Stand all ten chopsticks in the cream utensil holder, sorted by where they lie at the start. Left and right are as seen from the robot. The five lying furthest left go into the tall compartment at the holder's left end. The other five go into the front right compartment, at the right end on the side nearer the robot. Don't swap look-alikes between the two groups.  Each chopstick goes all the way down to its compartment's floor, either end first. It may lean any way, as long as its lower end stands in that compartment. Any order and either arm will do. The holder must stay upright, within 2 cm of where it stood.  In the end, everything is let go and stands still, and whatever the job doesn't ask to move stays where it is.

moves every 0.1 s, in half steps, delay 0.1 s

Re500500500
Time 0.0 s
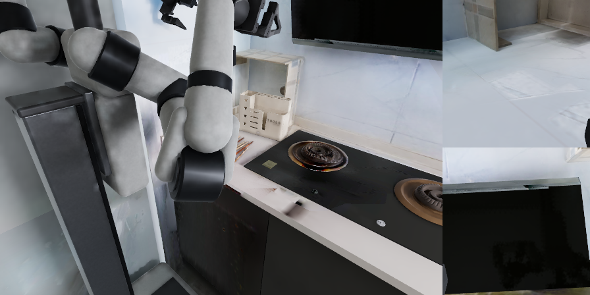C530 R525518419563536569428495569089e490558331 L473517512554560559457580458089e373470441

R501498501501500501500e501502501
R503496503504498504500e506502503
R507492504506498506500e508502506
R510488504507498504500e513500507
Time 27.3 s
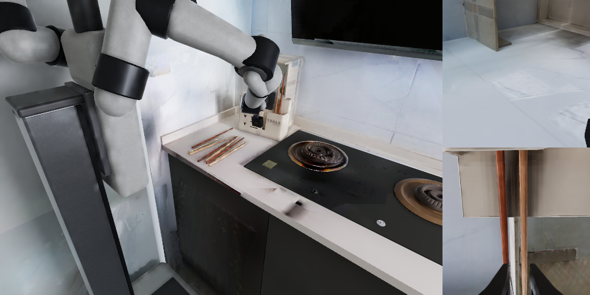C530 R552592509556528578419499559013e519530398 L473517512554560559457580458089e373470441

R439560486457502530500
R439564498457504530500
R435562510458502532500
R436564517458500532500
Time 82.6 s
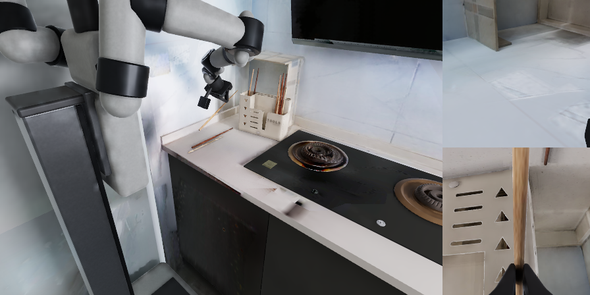C530 R506597516539580545428496570004e513522414 L473517512554560559457580458089e373470441

R544372546537494467496
R549374550539494465496
R549384550539492465496
R549390553540492464496
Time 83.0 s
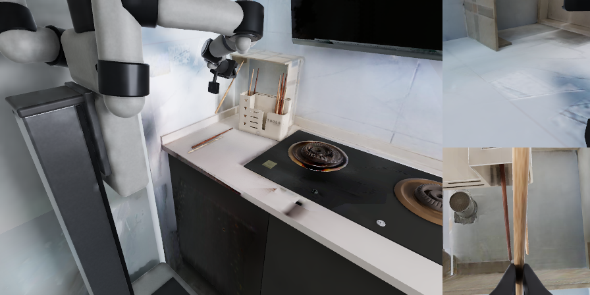C530 R515573525553555565424496565004e513514412 L473517512554560559457580458089e373470441

R554402553540494464496
R549412553540494464496
R532432550536492468496
R526454544532494472496
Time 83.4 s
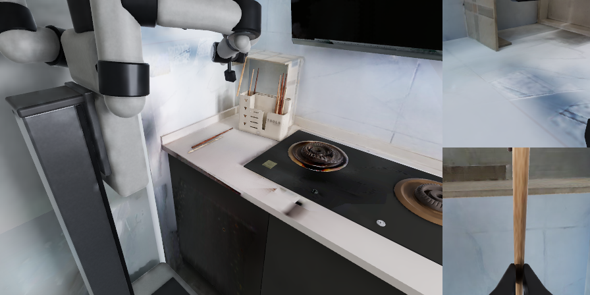C530 R527551537559514579420499560004e511514414 L473517512554560559457580458089e373470441

R521478530523496481496
R511486523519496485496
R500502514509496492496
R493518507
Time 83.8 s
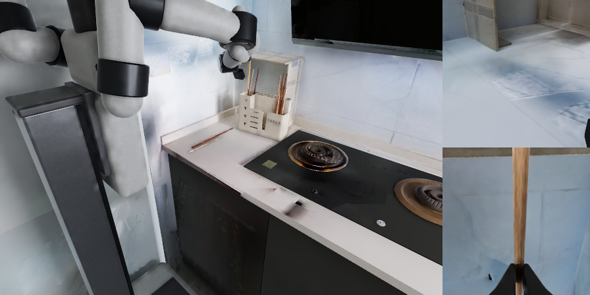C530 R532547542557493582418501558004e510520419 L473517512554560559457580458089e373470441

R490534504
R493546504
R494564503
R493572504
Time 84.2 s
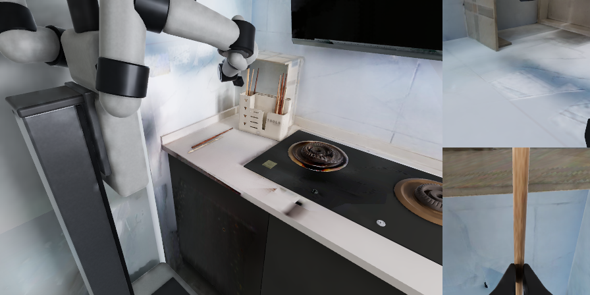C530 R530556543556493583417502556004e509525421 L473517512554560559457580458089e373470441

R494576506
R494574506
R497574506
R497574508
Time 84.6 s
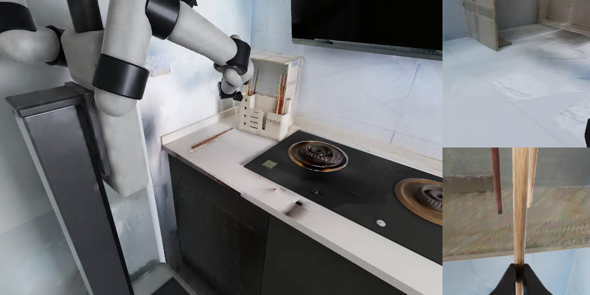C530 R530572543557493582418502557004e506536424 L473517512554560559457580458089e373470441

R500564506
R504550504
R508526503
R513514502
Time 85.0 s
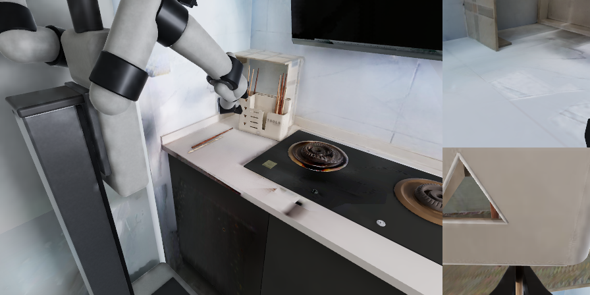C530 R530585543556493583417503556004e502545427 L473517512554560559457580458089e373470441

R508500503e487502513
R506494503e490496510
R500490506
R504482507
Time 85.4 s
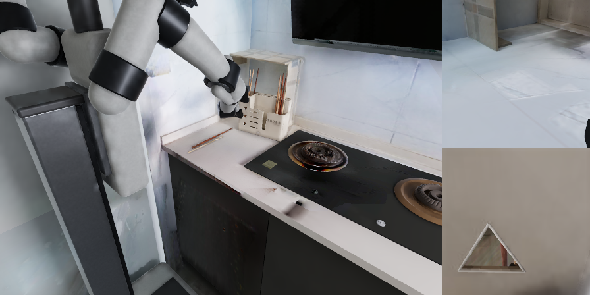C530 R531589542556494583417502556004e501547428 L473517512554560559457580458089e373470441

R506484506
R503490503
R501494501
hold
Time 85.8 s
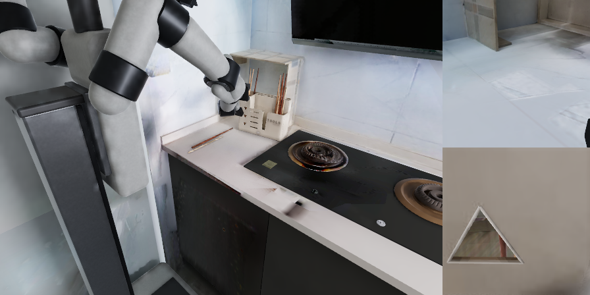C530 R532588543556493582418502556004e501547429 L473517512554560559457580458089e373470441

hold
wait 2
R500500500501500501514
R500500500501500501509
R500502500500500500507
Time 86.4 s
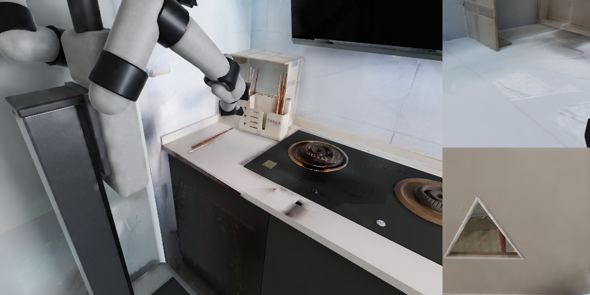C530 R532587543556493582417502556006e501546429 L473517512554560559457580458089e373470441

hold
hold
hold
R486502480497502503500
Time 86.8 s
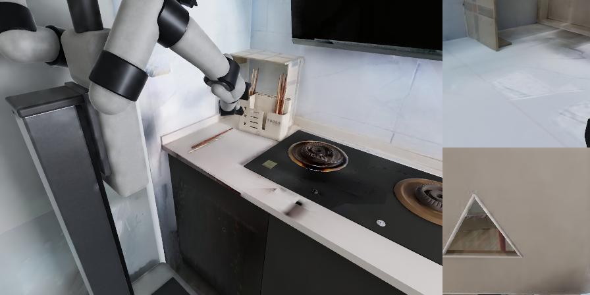C530 R532587543556493582417501556013e501546428 L473517512554560559457580458089e373470441

R474502461491502506500
R460504441478502518500
R472504427464508526500
R469514430458506529500
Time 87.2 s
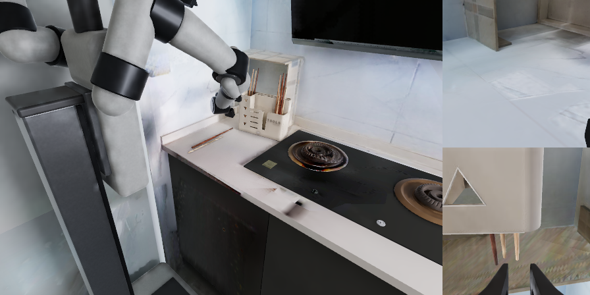C530 R522589536556508582418498557013e507539422 L473517512554560559457580458089e373470441

R464526440458506529500
R464544448458506529500
R458548457460506530500
R460552467458506532500
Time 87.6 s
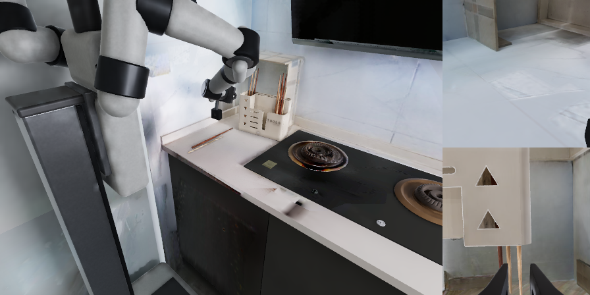C530 R513596524553544572420497560013e512528416 L473517512554560559457580458089e373470441

R459550475458506532500
R462556481458506532500
R461562485458504532500
R466566491460504533500
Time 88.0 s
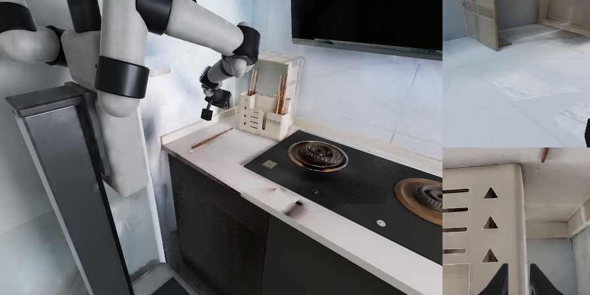C530 R506607519542574552424497565013e511528418 L473517512554560559457580458089e373470441

R466574491460504533500
R472574494458504532500
R473574495457504533500
R476562498467502529500
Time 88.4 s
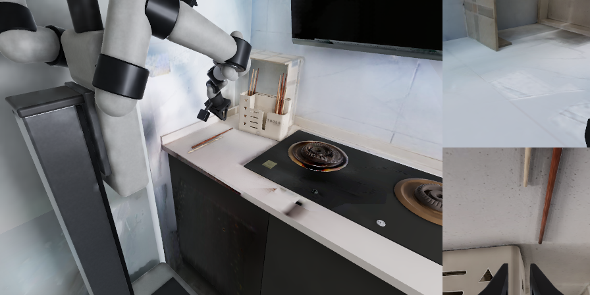C530 R502619518526592530426499568013e507533425 L473517512554560559457580458089e373470441

R477550497474502522500
R479542493484500512500
R480536494496498504500
R486522494
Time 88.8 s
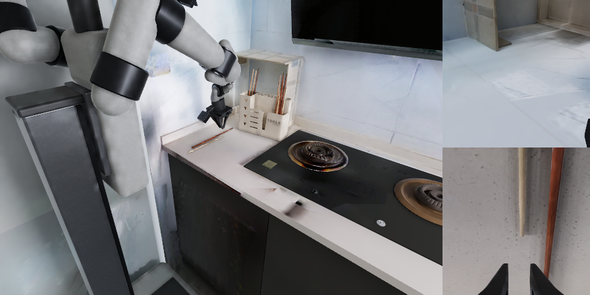C530 R500629518512599512429501571013e498539435 L473517512554560559457580458089e373470441

R494510494
hold
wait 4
R496514496
R490524496
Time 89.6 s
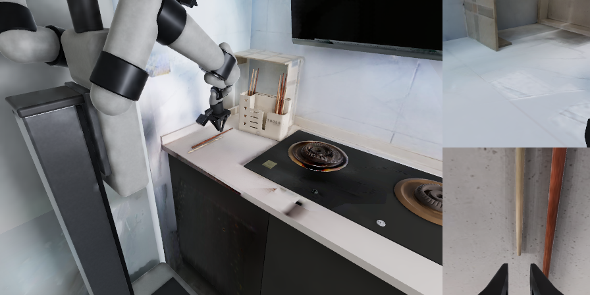C530 R498632516511599511428500570013e497541435 L473517512554560559457580458089e373470441

R490536493
R486538491
R493532493
R496522496
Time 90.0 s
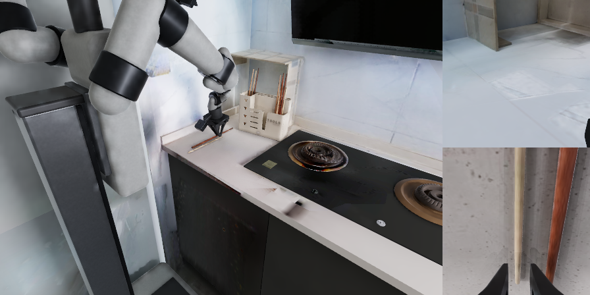C530 R497638515512599511428501569013e496544435 L473517512554560559457580458089e373470441

R497512500
R496508501
R499506501
hold
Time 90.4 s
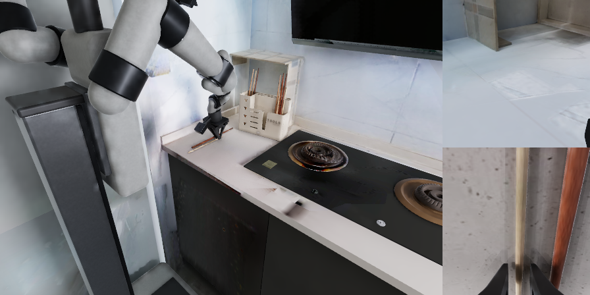C530 R496640515512599511428501569013e496545435 L473517512554560559457580458089e373470441

R500502500500502500487
R500502500500502500487
hold
hold
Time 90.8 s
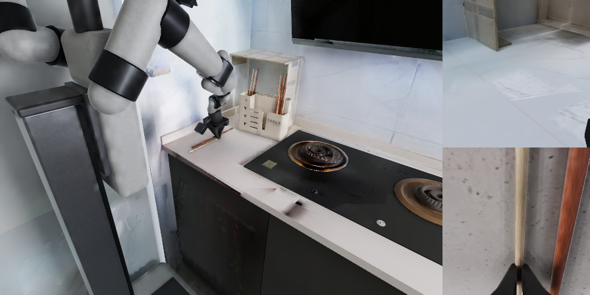C530 R497640515512599511428501569003e496545435 L473517512554560559457580458089e373470441

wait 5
R501490501
R504478504
R506450506503498497497
R508424506506498494497
R524396507520498481497
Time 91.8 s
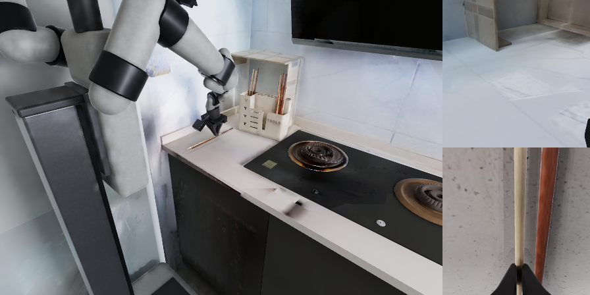C530 R494637515510599512428499569003e497544434 L473517512554560559457580458089e373470441

R531382506533498468497
R537372506535496467497
R544370511532498469498
R548368518533498468497
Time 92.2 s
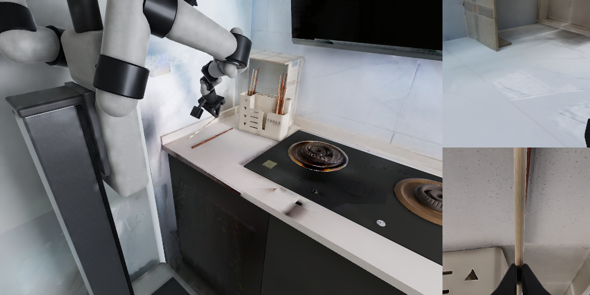C530 R495616518524592531426497567003e507531425 L473517512554560559457580458089e373470441

R546372519533496468497
R545374523533496468497
R549374528535496467497
R552378531537496467497
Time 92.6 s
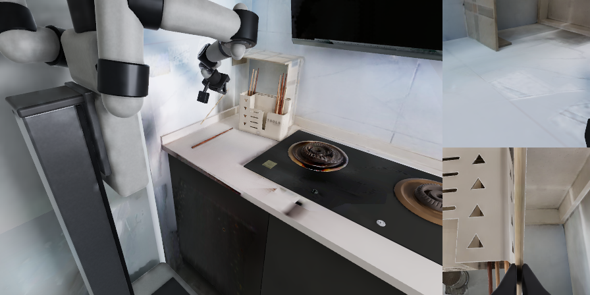C530 R505587523543572554424497565003e511517417 L473517512554560559457580458089e373470441

R552382533537494467497
R556390535539494465498
R555394536539494465497
R553408535539496465498
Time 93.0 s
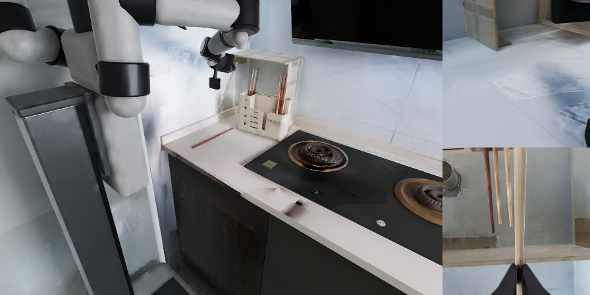C530 R515565531554542573420497561003e511511414 L473517512554560559457580458089e373470441

R559416535542496465497
R548440532536496468497
R532458530532496472497
R514482523522494479497
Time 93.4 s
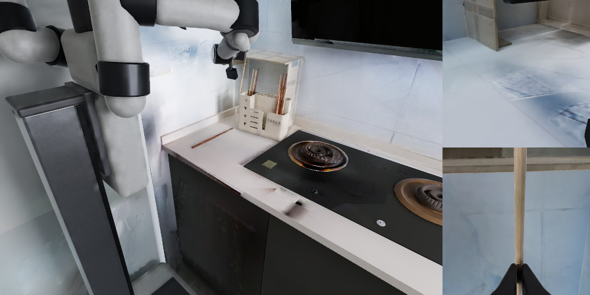C530 R527548537559509580420499560003e510512415 L473517512554560559457580458089e373470441

R511492517516496485498
R503508509509498492497
R493524504
R487544501
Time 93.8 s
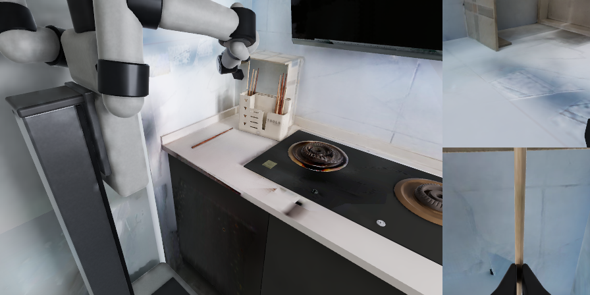C530 R531546540558492581419501558003e509518418 L473517512554560559457580458089e373470441

R490552501
R496570501
R494578503
R491582503
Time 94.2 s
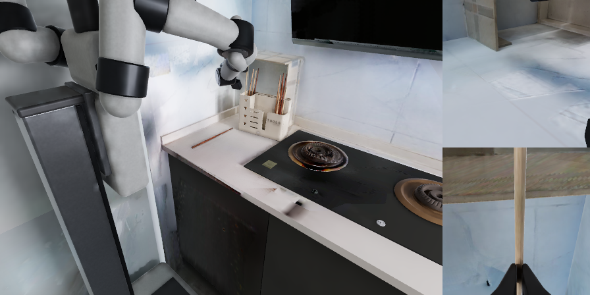C530 R529559541557492582418501557003e509526421 L473517512554560559457580458089e373470441

R491582503
R496580504
R499580504
R499570504
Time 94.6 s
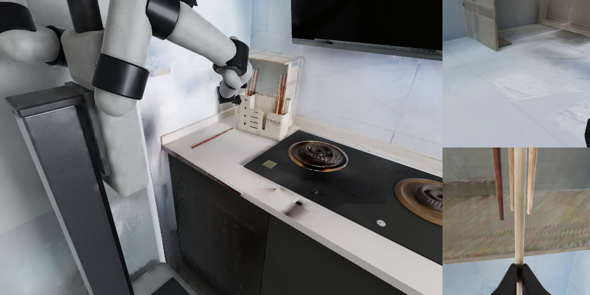C530 R529573541558492581419501558003e506536424 L473517512554560559457580458089e373470441

R500556503
R504534504
R507520502
R504506501
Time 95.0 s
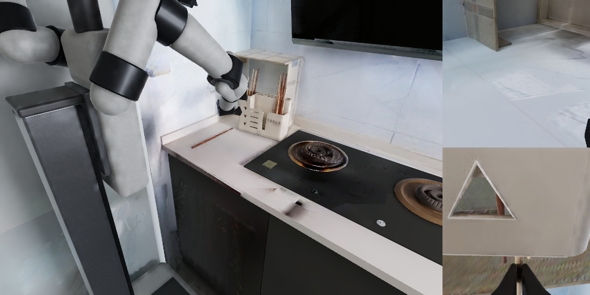C530 R530586541557493582418502558003e503545427 L473517512554560559457580458089e373470441

hold
R499492504
R499492504
R499492504
R500494503
hold
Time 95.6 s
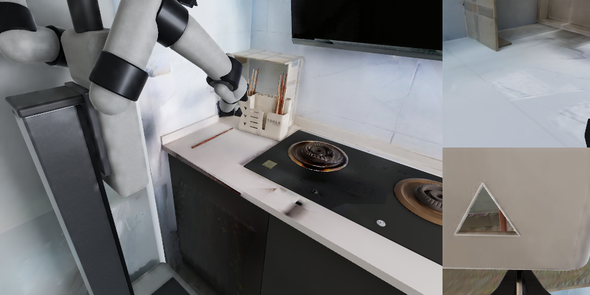C530 R530587541557493582418501557003e502546427 L473517512554560559457580458089e373470441

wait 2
R500500500500500500514
R500502500500500500513
R500500500500500500510
hold
